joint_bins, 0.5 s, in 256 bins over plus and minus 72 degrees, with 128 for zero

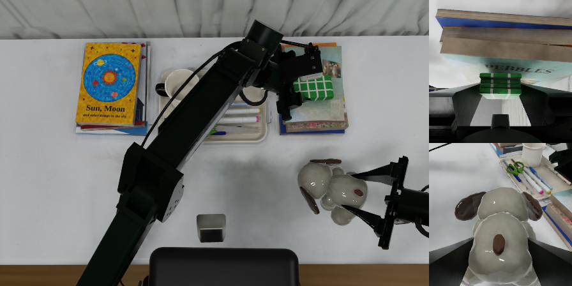R joints -34 98 50 -61 -56 65, 255 -243 125, 27 82 -50, 95 -32 -1, 58. L joints -33 160 143 -39 37 40, 484 -169 87, 6 -76 -65, 100 9 -2, 49. Camera 156 9 843, 26 2 -97, 2 -100 -1

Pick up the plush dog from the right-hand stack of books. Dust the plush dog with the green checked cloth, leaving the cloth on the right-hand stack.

128 128 128 128 128 128 59 128 129 126 131 128 128 23
